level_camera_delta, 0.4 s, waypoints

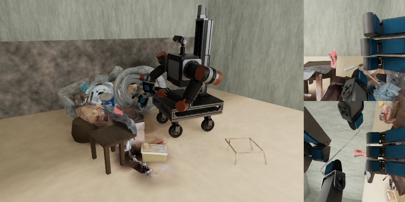R -186 670 1859, -51 -46 -73, -18 -77 61, 19, tips -98 -69 134, -92 -100 128, -66 -115 124, -40 -131 120. L -131 604 1840, -66 19 -73, -69 -53 49, 0, tips -99 77 128, -82 87 113, -49 88 91, -24 103 81. Camera 1035, 0 34 94, 100 0 0

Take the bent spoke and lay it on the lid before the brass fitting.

R491508515500500500511t500501501i498497502m498497502r499497502 L513494476t500500500
